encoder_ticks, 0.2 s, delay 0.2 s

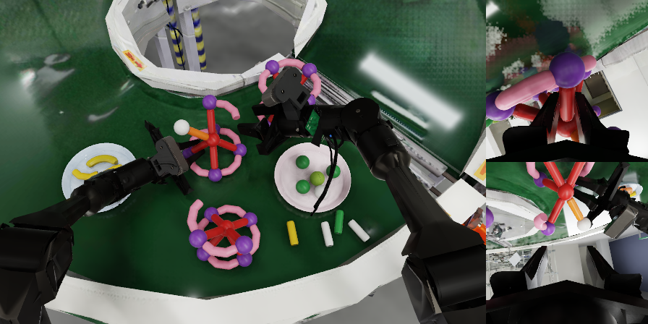R joints 10 108 -86 64 49 -74, 454 -53 207, 41 75 -51, -82 56 16, 49. L joints -12 125 -67 64 -45 -9, 486 61 47, 58 -73 -35, 79 42 44, 17. Camera 52 -24 838, 44 -2 -90, -6 -100 -1
2161,3277,1073,2781,2604,1207,49,1911,3468,1283,2777,1536,1947,17

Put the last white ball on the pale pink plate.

2284,3376,931,2837,2525,957,49,1911,3468,1283,2777,1536,1947,0
